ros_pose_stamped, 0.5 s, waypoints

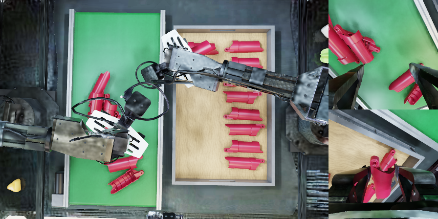R 188 -42 104, 25 -11 -96, 87 47 17, 40. L -22 132 163, 14 3 -99, -53 -84 -10, 64. Camera 10 -1 885, 3 3 -100, 2 -100 -3
right_pose: {position: {x: 0.1881, y: -0.0418, z: 0.1042}, orientation: {x: 0.514, y: 0.847, z: 0.015, w: 0.136}}
right_gripper: {position: 0.0400}
left_pose: {position: {x: -0.0222, y: 0.1325, z: 0.1629}, orientation: {x: -0.958, y: 0.278, z: -0.063, w: 0.034}}
left_gripper: {position: 0.0637}

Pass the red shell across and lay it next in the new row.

right_pose: {position: {x: 0.1868, y: -0.0553, z: 0.0995}, orientation: {x: 0.613, y: 0.781, z: -0.042, w: 0.113}}
right_gripper: {position: 0.0000}
left_pose: {position: {x: -0.0870, y: 0.1312, z: 0.1534}, orientation: {x: -0.934, y: 0.350, z: -0.065, w: 0.019}}
left_gripper: {position: 0.0642}
